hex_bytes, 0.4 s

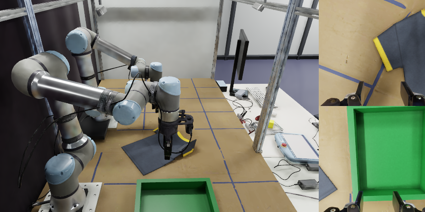R 33 613 719, 0 100 0, -1 0 -100, 46. L -27 753 1329, -2 100 0, 42 1 -91, 54. Camera 903, 0 48 88, 100 0 0

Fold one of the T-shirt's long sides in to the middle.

8017EF8018008008007AC6B89B5AF17FC81B728799
